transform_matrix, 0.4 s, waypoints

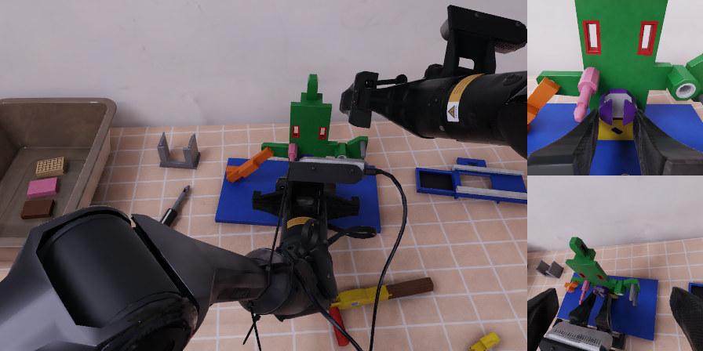R 418 -123 223, 75 28 -60, 12 -95 -28, 99. L 464 -35 61, 96 -11 -26, -11 -99 0, 31. Camera 14 18 543, 68 2 -73, -1 -100 -3
right matrix: 0.645 0.124 0.754 0.418 -0.140 -0.951 0.276 -0.123 0.751 -0.283 -0.596 0.223; gripper: 0.099
left matrix: 0.256 -0.110 0.960 0.464 -0.029 -0.994 -0.106 -0.035 0.966 -0.001 -0.258 0.061; gripper: 0.031

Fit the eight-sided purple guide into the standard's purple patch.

right matrix: 0.645 0.123 0.754 0.418 -0.141 -0.951 0.276 -0.123 0.751 -0.284 -0.596 0.223; gripper: 0.100
left matrix: 0.250 -0.107 0.962 0.464 -0.023 -0.994 -0.104 -0.036 0.968 0.004 -0.251 0.062; gripper: 0.043
